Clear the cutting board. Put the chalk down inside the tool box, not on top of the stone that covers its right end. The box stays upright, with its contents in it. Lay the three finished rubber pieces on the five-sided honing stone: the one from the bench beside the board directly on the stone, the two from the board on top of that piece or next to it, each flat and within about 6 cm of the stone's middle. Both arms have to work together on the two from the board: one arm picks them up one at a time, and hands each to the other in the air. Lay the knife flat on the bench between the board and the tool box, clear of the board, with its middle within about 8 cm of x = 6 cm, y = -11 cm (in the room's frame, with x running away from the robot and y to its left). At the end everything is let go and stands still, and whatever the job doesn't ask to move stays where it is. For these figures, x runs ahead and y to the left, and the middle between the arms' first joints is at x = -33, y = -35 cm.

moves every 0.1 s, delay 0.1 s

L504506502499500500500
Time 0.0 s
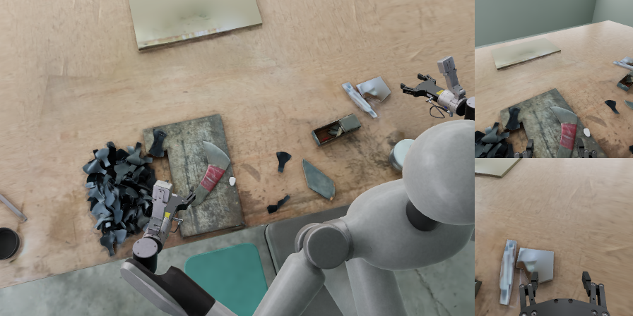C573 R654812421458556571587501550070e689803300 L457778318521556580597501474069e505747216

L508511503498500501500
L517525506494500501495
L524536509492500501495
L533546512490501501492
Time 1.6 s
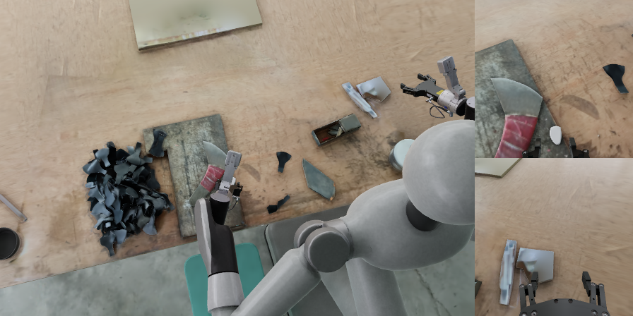C573 R654812421458556571587501550070e689803300 L494832334514585551596500473046e496753226

hold
L502503502
L503506505
L503509508500500499492
L503512510500500500492
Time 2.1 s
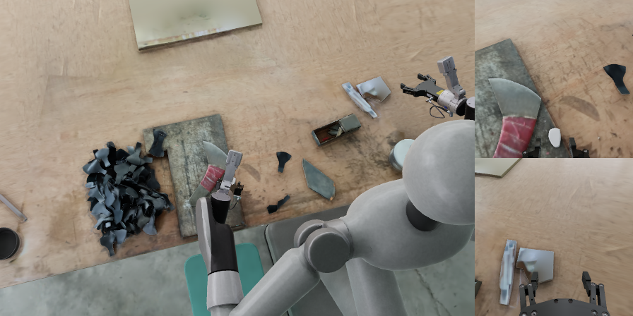C573 R654812421458556571587501550070e689803300 L495834335514585551596500473044e495754227

L502512508500500500494
L502510505
L500506502
L500503501
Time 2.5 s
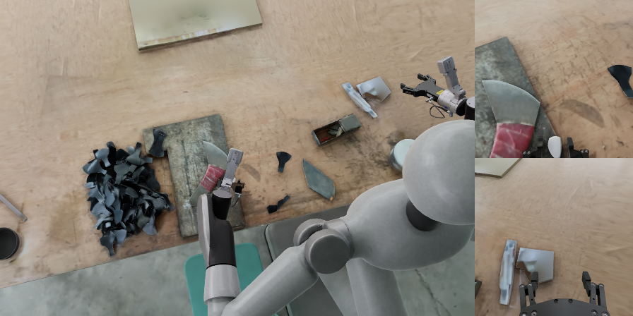C573 R654812421458556571587501550070e689803300 L495838337514585551596500473038e493755230

L500504499499499500462
L500504498499499500462
L501503498499500499475
L499502498499500500482
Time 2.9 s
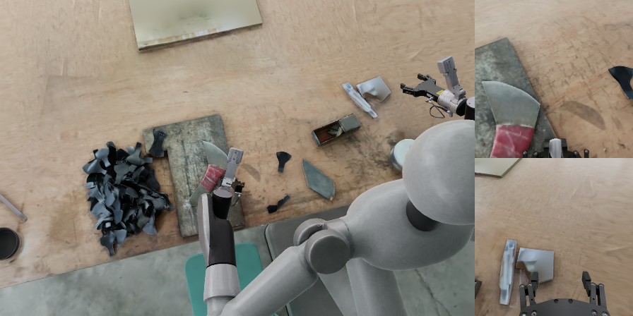C573 R654812421458556571587501550070e689803300 L495839338514584552596500474018e493755231

L499502498499500500482
L500502498499500500482
L500502498
L500502498
L500502498
L500502498
L500502498
L500502498
L500502498
L500502498
L500502498
L500497498
L500493499
L508486504
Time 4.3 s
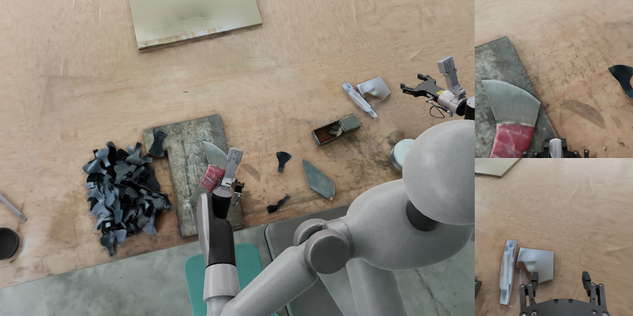C573 R654812421458556571587501550070e689803300 L495839337514585550596500474018e493755231

L516480509501499500490
L531480517501498501490
L542482523500498501490
L554485528500499499490
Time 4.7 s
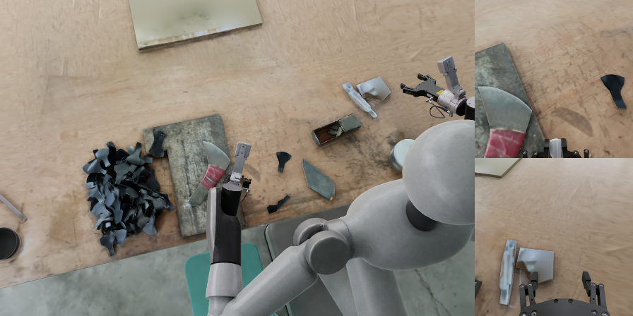C573 R654812421458556571587501550070e689803300 L503833340511587549597500477018e493759233

L558488531501499500490
L561488533501499500490e504548543
L563486535501499499490e509549552
L561486534501499500490
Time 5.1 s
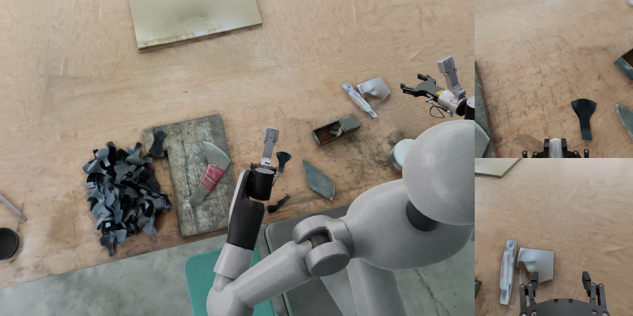C573 R654812421458556571587501550070e689803300 L525831350508588546598500482018e494775247

L566486535501498499490e522546565
L568487535501498500490e527540571
L571488536500498500490e501506593
L573488536500498499490e480464615
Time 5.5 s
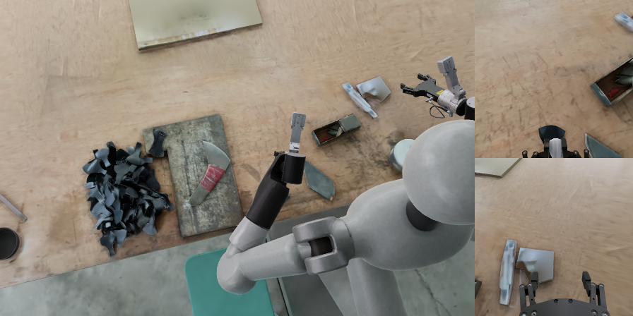C573 R654812421458556571587501550070e689803300 L548829360507589545599499487018e499787270

L562488535500498503490e481433625
L550490532499497504490e499431613
L545489532500497505490e517439596
L530489527502499504490e521461561
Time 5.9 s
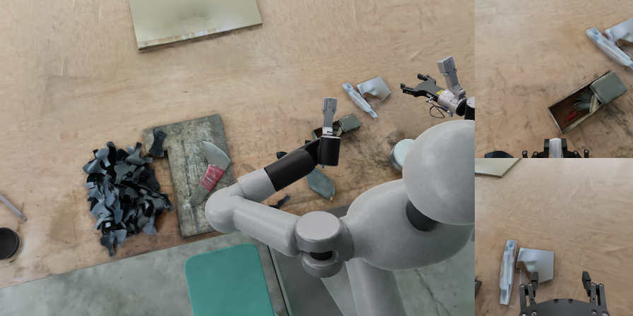C573 R654812421458556571587501550070e689803300 L572827370506591542600497491018e497773307

L520491517503500502490
L509496506
L505497502
L501498502
